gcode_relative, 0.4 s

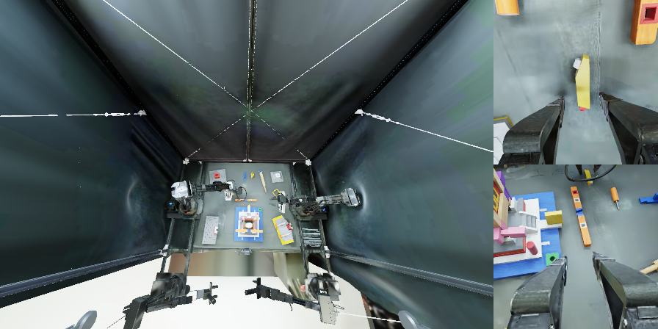R 20 -176 162, 12 85 -52, 99 -13 2, 24. L 114 155 19, 2 -2 -100, -100 1 -2, 36. Camera -180 15 1234, 43 -1 -90, 1 -100 1

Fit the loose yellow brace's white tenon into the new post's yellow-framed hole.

T1 G91 G1 X0.0 Y0.0 Z0.0 A0.0 B0.0 C0.0 S24.9
T2 G91 G1 X-0.1 Y0.1 Z0.4 A0.0 B0.0 C0.0 S36.4
